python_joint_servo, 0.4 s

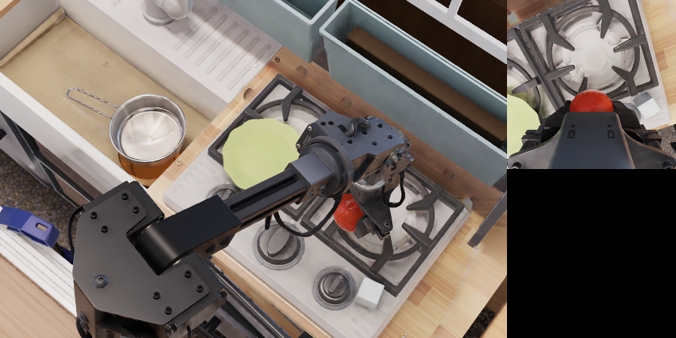R joints -12 11 18 1 60 10, 307 -62 75, -1 0 -100, -39 -92 0, 42. Camera 10 -164 848, 31 25 -92, 63 -78 0
arm.servo_j([-0.202, 0.188, 0.314, 0.009, 1.042, 0.177])
arm.gripper.move(0.042)

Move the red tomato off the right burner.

arm.servo_j([-0.200, 0.176, 0.308, 0.009, 1.063, 0.174])
arm.gripper.move(0.036)
